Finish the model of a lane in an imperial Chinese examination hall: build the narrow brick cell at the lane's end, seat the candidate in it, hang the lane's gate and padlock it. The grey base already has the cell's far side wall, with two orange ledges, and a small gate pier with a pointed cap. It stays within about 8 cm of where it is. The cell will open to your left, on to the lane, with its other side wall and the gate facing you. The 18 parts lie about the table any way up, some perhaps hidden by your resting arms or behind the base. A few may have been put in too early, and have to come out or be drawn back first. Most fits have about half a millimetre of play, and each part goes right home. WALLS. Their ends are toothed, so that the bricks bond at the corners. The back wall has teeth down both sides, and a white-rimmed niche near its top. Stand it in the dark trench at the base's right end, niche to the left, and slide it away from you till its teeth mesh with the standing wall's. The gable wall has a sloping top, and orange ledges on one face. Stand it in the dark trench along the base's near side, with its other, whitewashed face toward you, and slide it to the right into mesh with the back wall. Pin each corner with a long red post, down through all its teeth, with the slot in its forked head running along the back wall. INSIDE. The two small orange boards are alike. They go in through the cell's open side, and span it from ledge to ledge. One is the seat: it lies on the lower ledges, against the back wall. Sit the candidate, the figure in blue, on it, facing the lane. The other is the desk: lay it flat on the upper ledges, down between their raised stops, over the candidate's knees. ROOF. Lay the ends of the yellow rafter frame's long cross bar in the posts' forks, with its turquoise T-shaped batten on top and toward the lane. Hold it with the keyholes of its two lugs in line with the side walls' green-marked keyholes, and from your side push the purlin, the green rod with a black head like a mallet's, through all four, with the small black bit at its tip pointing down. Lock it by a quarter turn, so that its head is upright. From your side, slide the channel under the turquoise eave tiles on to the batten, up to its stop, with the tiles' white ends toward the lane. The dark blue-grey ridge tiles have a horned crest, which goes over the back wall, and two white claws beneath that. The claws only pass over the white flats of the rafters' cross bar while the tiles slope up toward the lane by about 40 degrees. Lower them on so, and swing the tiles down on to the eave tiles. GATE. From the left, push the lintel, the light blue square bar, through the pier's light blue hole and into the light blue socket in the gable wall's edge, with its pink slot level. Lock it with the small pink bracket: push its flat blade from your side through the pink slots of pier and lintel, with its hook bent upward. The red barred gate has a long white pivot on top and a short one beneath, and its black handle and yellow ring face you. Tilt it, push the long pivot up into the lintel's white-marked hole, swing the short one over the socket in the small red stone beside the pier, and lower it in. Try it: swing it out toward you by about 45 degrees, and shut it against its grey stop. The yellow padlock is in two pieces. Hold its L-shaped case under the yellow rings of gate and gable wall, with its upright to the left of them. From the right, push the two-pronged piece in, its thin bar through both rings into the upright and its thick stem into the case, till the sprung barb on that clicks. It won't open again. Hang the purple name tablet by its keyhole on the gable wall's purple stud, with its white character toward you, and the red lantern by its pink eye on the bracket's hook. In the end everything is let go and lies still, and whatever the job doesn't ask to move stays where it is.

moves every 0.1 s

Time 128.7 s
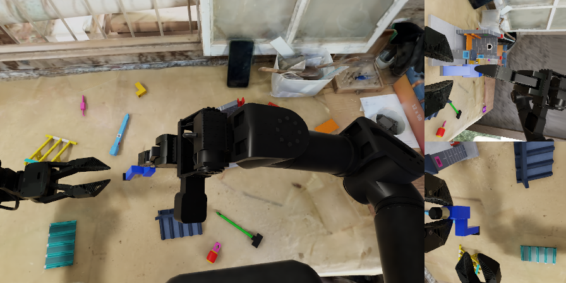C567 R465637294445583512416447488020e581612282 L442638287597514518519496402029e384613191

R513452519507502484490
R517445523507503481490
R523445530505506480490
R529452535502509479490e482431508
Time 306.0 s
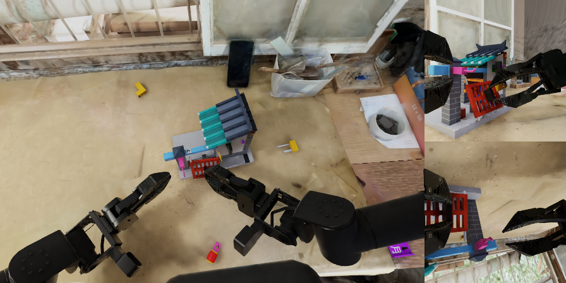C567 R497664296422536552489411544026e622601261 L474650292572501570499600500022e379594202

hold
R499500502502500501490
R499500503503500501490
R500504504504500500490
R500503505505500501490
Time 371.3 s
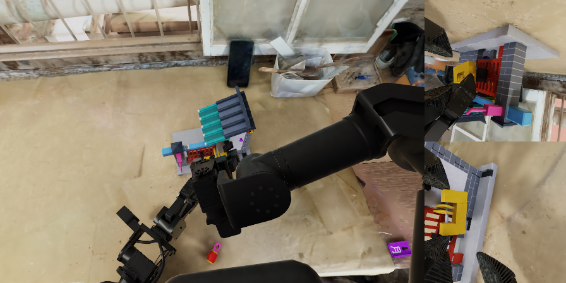C567 R505662308504581559406523476066e582583287 L497661292555511583494402517043e400635181

R501502498 L496498504
R501502498 L496499504
R502502498 L497499504
R502502498 L497499503
R501502498 L494500500
R501502498 L492500497
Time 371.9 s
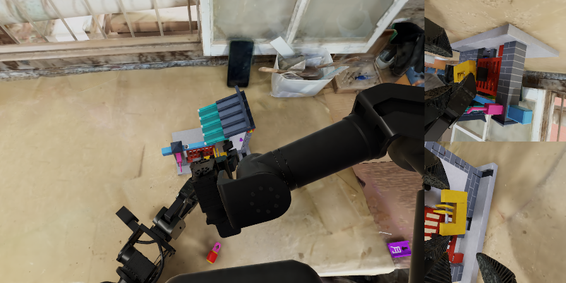C567 R505662308504581559406523476066e582583287 L497661292555510583494401516043e400635181

R501502498 L490502493
R501502498 L489504491
R501501498 L486505486
L485505481
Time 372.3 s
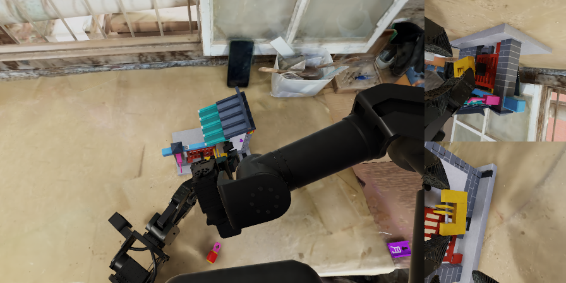C567 R505662308505581559406523475066e582583287 L492659288553507584493401513044e396629180

L485507476
L486512471496501501500
L490513476495501501500
L494513482495501501500
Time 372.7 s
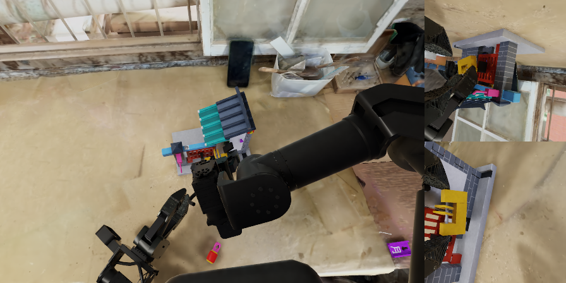C567 R506662308505581559406524475066e582583287 L487658281553507584493401513045e390619179

L498511489496501501500
L500513493496501501500
L501512495497501501500
L501511495497501501500
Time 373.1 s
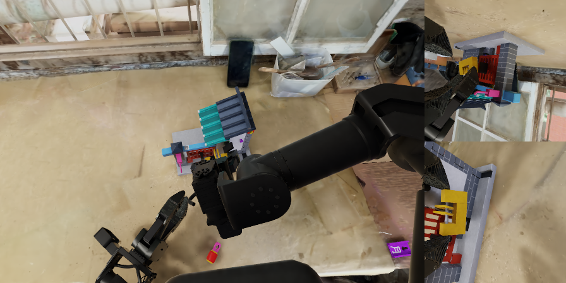C567 R506662308505581559406523475066e582583287 L486658280553507584493401513045e389618179

L501511495497501501500
L501511495497501501500
L500509496497501501500
L500505497
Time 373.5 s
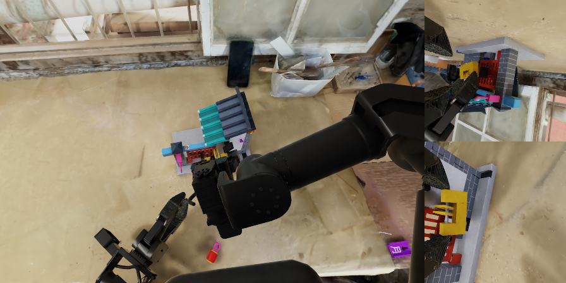C567 R506662308505581559406523475066e582583287 L486660279554510584494401516045e389617179

L500502498e502500496
Le502501495
hold
hold
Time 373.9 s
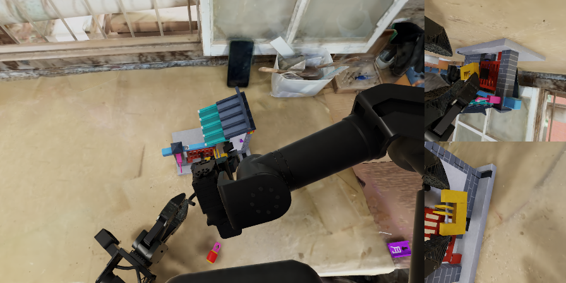C567 R506662308505581559406523475066e582583287 L486660279554510583494401516045e389617179

R500500500500500500515
R500500500500500500515
R500500501500500500512
R500499503500500500506
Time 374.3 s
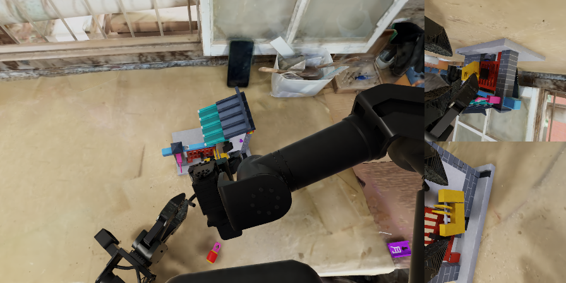C567 R506663307505581558406523475079e582583287 L486661279554510583494401516045e389617179

R500499503
R500499503
hold
hold
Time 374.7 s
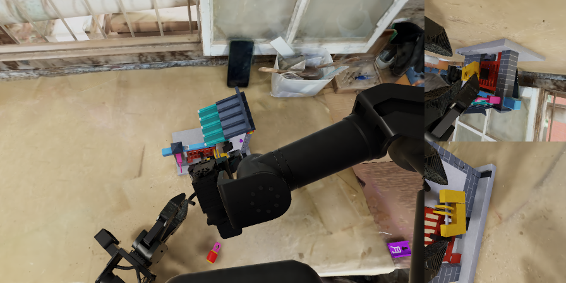C567 R506662308505581558406523475079e582582287 L486661279554510583494401516045e389617178

R500497498
R500495496
R499492494
R499491493e495485500
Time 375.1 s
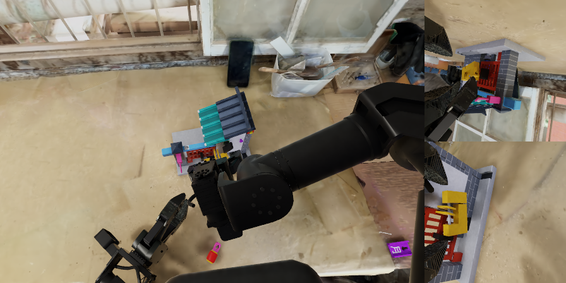C567 R505660306505581558406523475079e582581287 L486661279554510583494401516045e389617178

R499488489e494480500
R500485486
R500485484
R499484482
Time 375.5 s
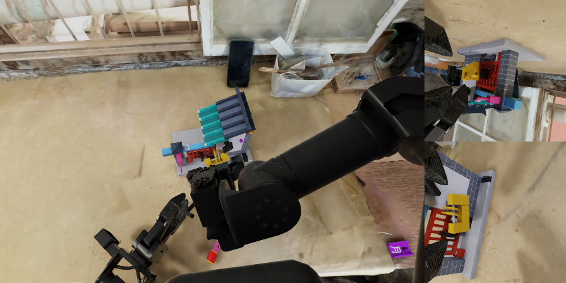C567 R506655301505581558406523475079e581575286 L486661279554510583494401516045e389617178

R499488486e492480498
R499492491e491477498
R501495498
R500498499
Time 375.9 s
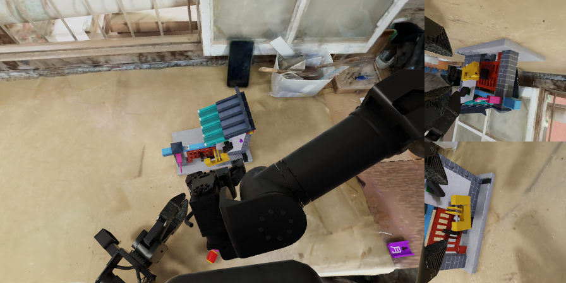C567 R506652298505581558406523475079e579570286 L486661279554510583494401516045e389617178

hold
hold
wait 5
R500499499498501502460
R500497498496502505460
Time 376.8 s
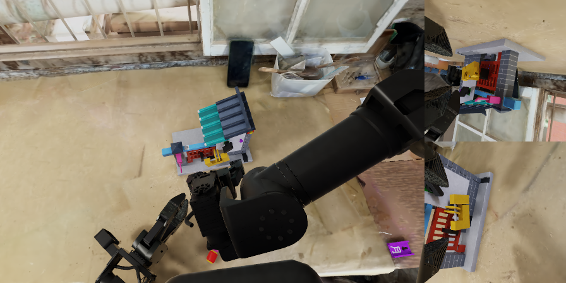C567 R505652297503582557405521475065e582570285 L486661279554510583494401516045e389617178

R501491498492506512460
R502488497488508518469e544502487
R508485502487507526482e572511473
R514482507489506532490
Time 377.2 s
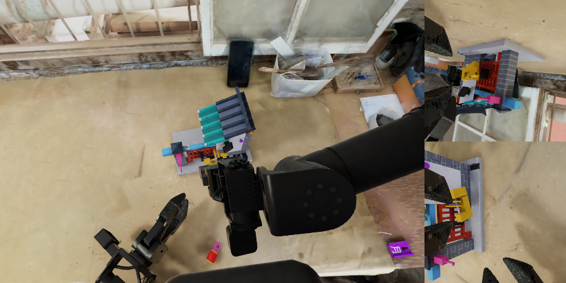C567 R505647296480588542403488480026e601573277 L486661279554510583494401516045e389617178

R527488514492502532500
R535493520495498530500
R534499523498502524500
R530502526499507519500
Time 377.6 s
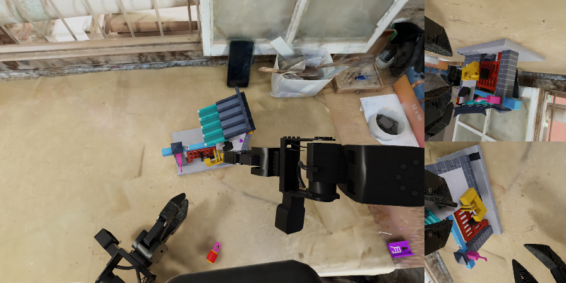C567 R514644303446576537416449480024e629581254 L486661279554510583494401516045e389617178

R515504513499505513500
R508505509500504507500
R502504502500501503500
R502503500
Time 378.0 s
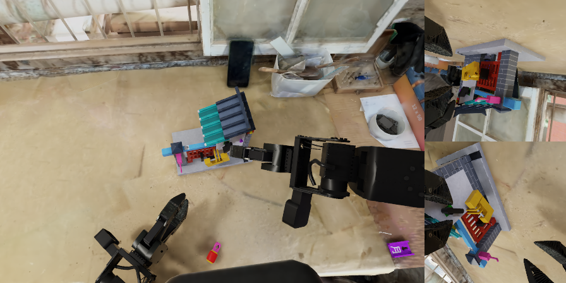C567 R516645305440570538421441483024e633584248 L486661279554510583494401516045e389617178

R502501500
R501501501
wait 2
R498505503
R494509505500500501500
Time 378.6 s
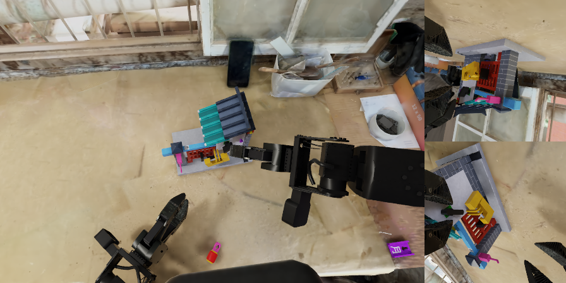C567 R516646306440570539421441483024e633584249 L486661279554510583494401516045e389617178

R491512505
R490514505
R490512505
R491510504
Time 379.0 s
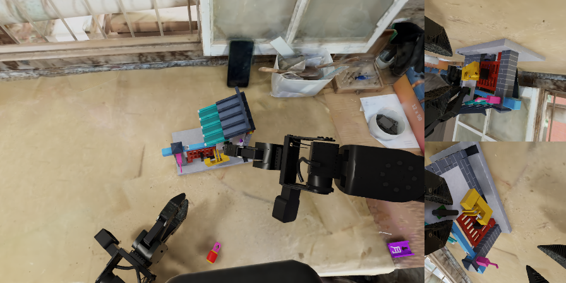C567 R512650309439569539421441483024e630586253 L486661279554510583494401516045e389617178

R494508503
R495506502
R498503501499501500476
R499501500499501500476
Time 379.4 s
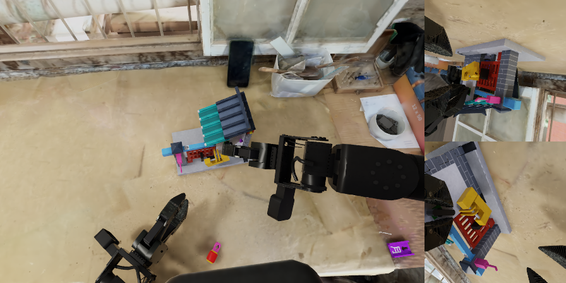C567 R511652309439570538421440484013e629586255 L486661279554510583494401516045e389617178

R500501500500500500484
R500501500500500500493
R500500500500500500493
R500500500500500500493
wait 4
R500500501
R500500502
R500500502500500496493
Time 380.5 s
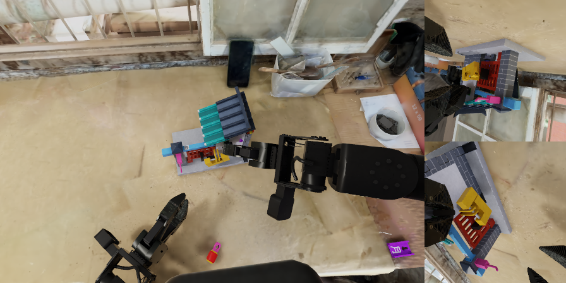C567 R511652310440570538421441484009e628586256 L486661279554510583494401516045e389617178

R501500502501500492493
R501501502503500487493
R502501501504500483493
R502500501504500481493
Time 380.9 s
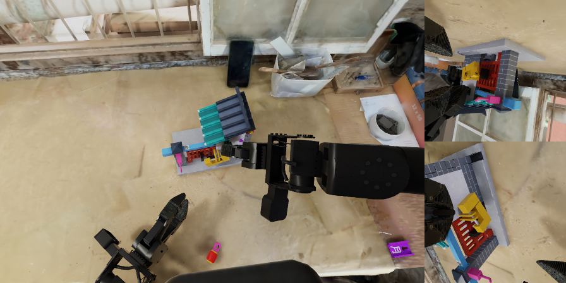C567 R511652310455579541411458482009e623583263 L486661279554510583494401516045e389617178

R502500501504500481493
R502500501504500481493
R501500502504500481493e471495525
R501500502504500483493e471497523
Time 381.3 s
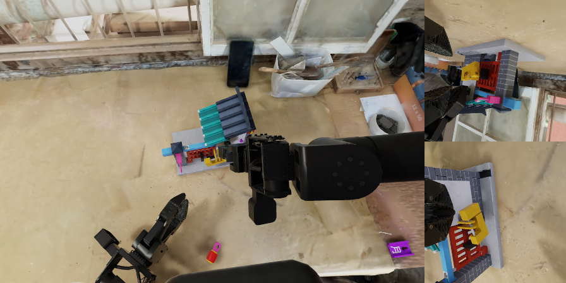C567 R513653310477586546403485480009e612579273 L486661279554510583494401516045e389617178

R501500501503500485493
R501500501502500489493
R500500501502500492493
R500500501501500496493
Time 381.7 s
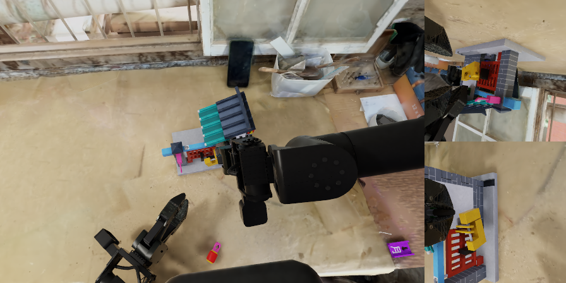C567 R513653310489587549402499480009e604578278 L486661279554510583494401516045e389617178

hold
hold
hold
R500500501500500500514
R500500501500500500512
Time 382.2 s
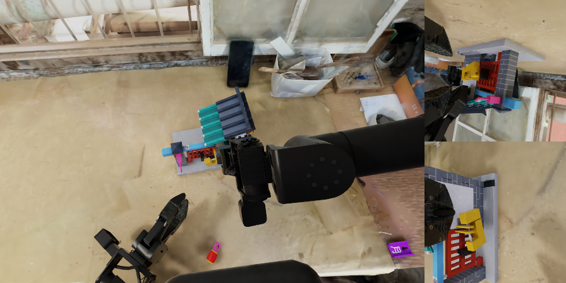C567 R513653310490587549402500480013e604577278 L486661279554510583494401516045e389617178

R500500500500500500510
hold
hold
hold
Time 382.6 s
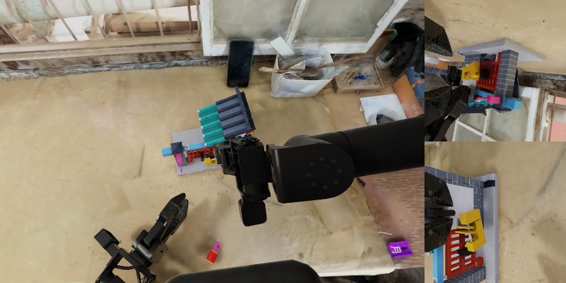C567 R513653310490587549402500480020e604577278 L486661279554510583494401516045e389617178

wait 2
R500497498
R501494497
R502490496
R503488495
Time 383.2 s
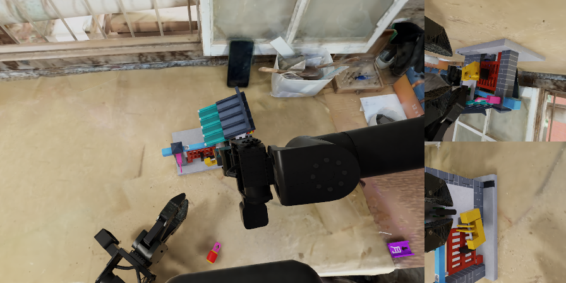C567 R513650308490587548402500479020e604576278 L486661279554510583494401516045e389617178

R502485493
R502482493
R502485495
R502489497
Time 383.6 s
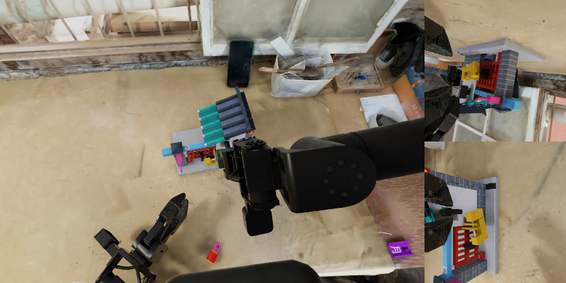C567 R514645305490587548402500479020e605574277 L486661279554510583494401516045e389617178

R502495499
R501497501
hold
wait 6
R501498499498502502500
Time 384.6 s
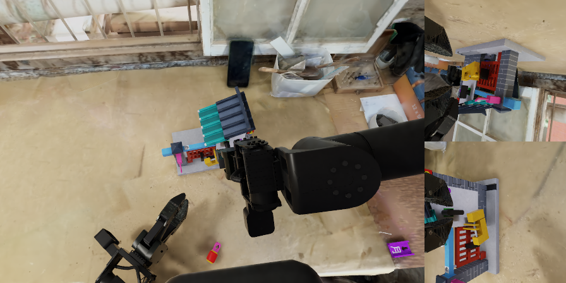C567 R514644305490587548402499480020e607574276 L486661279554510583494401516045e389617178

R501495497496504503500
R510490490492508508500
R519487483488512511500
R538489478484514510500
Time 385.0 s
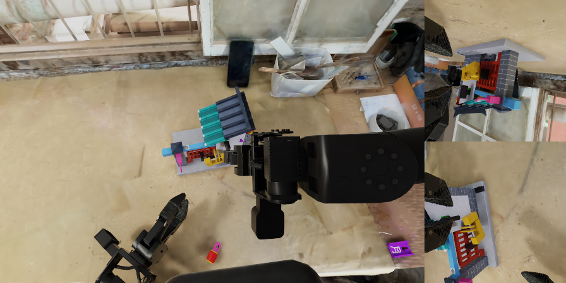C567 R520640299486592536401487494020e615575269 L486661279554510583494401516045e389617178

R552493475483514509500
R561496476484513507500e552518438
R564499477484512505500e544519435
R565505478484513504500
